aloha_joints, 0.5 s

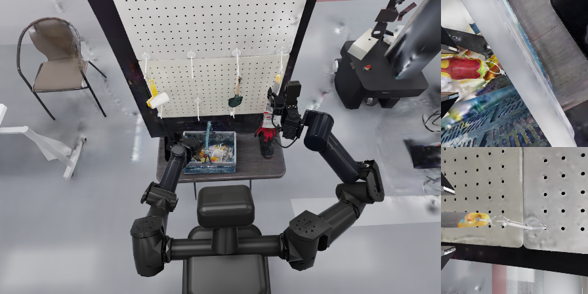R joints -57 -54 29 -120 -102 44 -62, 573 -232 604, 97 2 -25, 2 -100 0, 58. L joints -39 7 -25 -44 106 21 60, 574 125 74, 25 -17 -95, 80 -51 30, 44. Camera -81 -1 1400, 46 1 -89, -2 -100 -2
[-0.689, 0.116, -0.435, -0.776, 1.858, 0.359, 1.045, 0.41, -0.989, -0.951, 0.506, -2.090, -1.779, 0.767, -1.088, 0.55]

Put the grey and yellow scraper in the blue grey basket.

[-0.677, 0.154, -0.498, -0.848, 1.929, 0.324, 1.073, 0.47, -1.039, -0.868, 0.571, -1.941, -1.651, 0.780, -0.990, 0.10]
